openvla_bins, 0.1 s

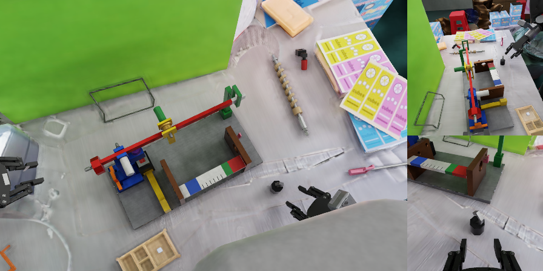R 226 151 883, -65 -36 67, 66 -70 26, 42. L -308 69 664, 72 -15 67, 38 90 -20, 25. Camera 928, 0 -34 -94

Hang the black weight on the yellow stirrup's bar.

128 128 128 128 128 128 150 126 129 134 125 127 125 95
